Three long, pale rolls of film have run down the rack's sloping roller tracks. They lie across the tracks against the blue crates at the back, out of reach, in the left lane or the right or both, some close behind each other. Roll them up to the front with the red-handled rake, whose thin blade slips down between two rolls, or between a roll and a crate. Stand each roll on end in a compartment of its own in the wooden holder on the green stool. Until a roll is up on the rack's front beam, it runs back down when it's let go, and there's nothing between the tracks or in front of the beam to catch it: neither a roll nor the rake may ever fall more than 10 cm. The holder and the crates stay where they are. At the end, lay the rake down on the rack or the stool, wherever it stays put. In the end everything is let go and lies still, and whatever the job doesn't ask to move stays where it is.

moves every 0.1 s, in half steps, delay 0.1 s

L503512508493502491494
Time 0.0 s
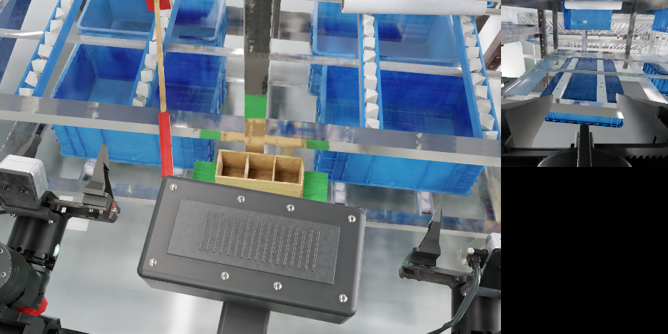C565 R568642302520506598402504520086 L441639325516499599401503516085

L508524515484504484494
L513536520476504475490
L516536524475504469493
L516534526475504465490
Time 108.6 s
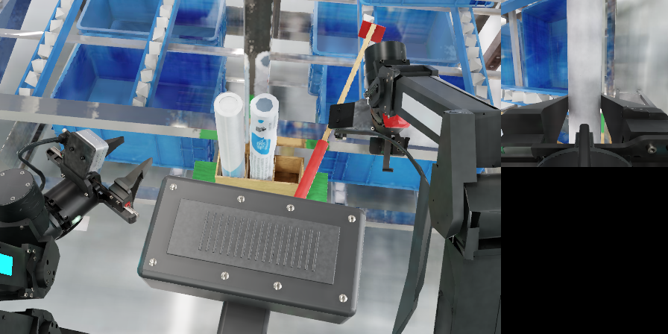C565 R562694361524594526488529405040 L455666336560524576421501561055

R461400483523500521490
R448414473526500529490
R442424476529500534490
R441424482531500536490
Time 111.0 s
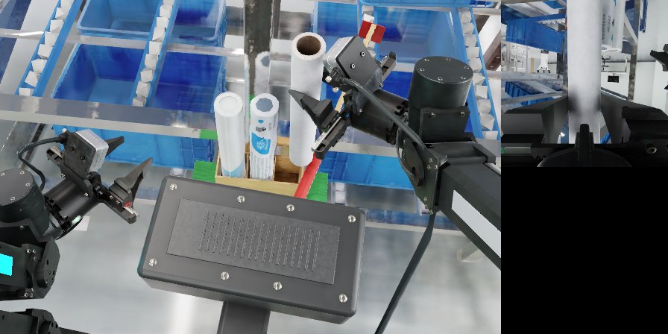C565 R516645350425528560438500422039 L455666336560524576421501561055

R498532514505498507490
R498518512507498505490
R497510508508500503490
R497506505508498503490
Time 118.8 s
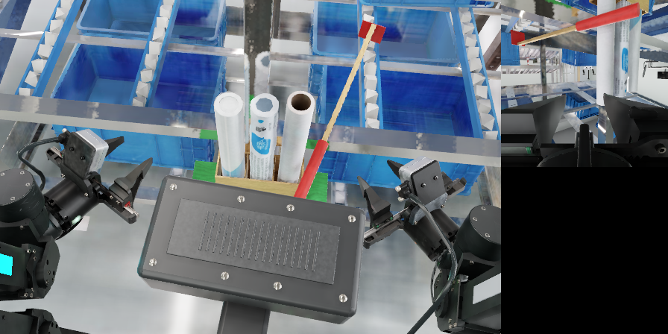C565 R545668328453525585413499451050 L455666336560524576421501561055

R513490492502512502500
R511490494502508502500
R508490497
R502492500
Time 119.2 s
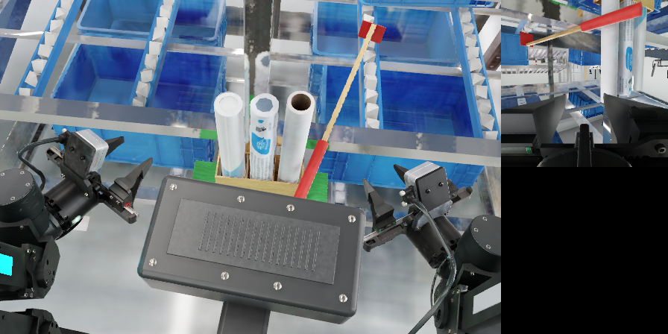C565 R547667326457525587410499456050 L455666336560524576421501561055

R500492500
R500494500
R500494500
R500496500
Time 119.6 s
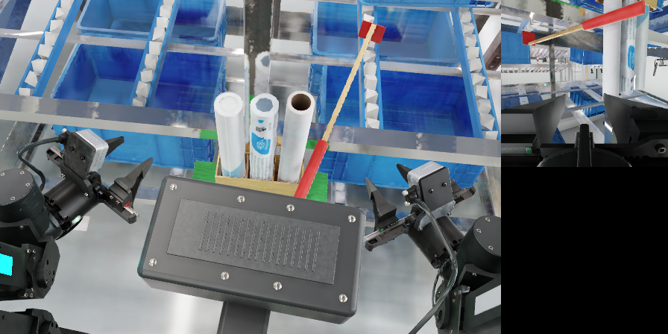C565 R548667326457524587410499456050 L455666336560524576421501561055

hold
hold
hold
hold
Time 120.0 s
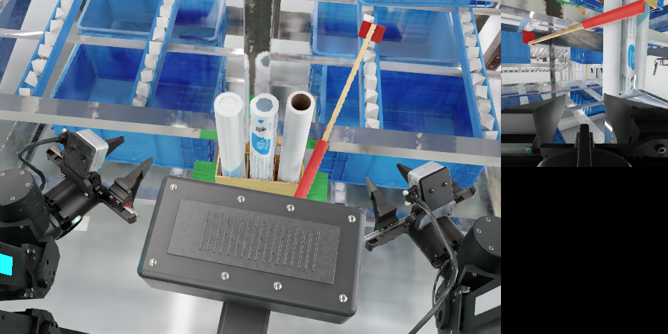C565 R548667326457524587410499456050 L455666336560524576421501561055

hold
hold
hold
hold
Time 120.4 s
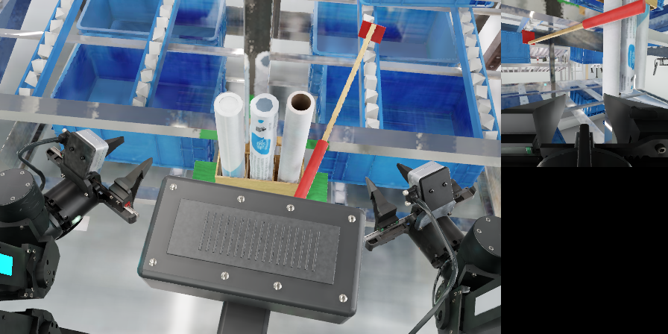C565 R548666326457524587410499456050 L455666336560524576421501561055

hold
hold
hold
hold
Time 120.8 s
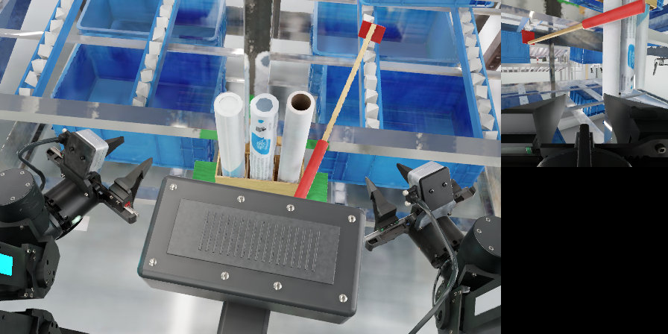C565 R548666326457524587410499456050 L455666336560524576421501561055

done
